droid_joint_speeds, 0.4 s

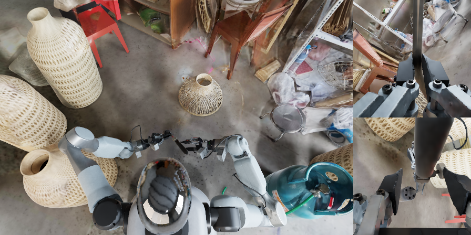R joints -61 41 30 121 2 30 -66, 344 -74 513, 14 88 -44, 50 32 80, 46. L joints 150 54 -57 -94 -4 -33 -58, 445 -1 427, 37 -93 -2, -55 -21 -81, 10. Camera 10 -22 1554, 44 -1 -90, 0 -100 1

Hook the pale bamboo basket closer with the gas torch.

[0.07, 0.09, -0.13, 0.00, -0.13, -0.05, 0.02, 0.50, 0.00, 0.00, 0.00, 0.00, 0.00, 0.00, 0.00, 1.00]
